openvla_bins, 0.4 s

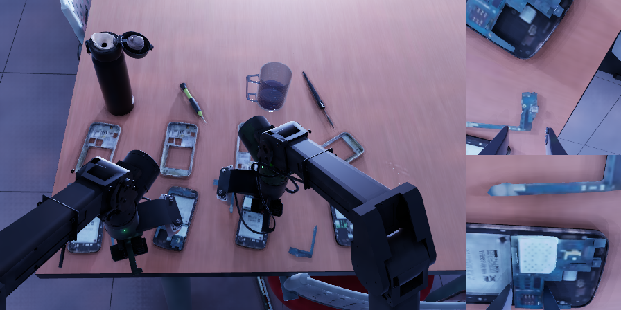R 67 106 933, -6 51 86, 15 -84 52, 20. L -196 167 842, -7 53 85, 33 81 -48, 27. Camera 868, 6 -51 -86

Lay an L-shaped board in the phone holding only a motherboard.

128 127 128 129 129 127 87 128 128 128 128 128 128 79
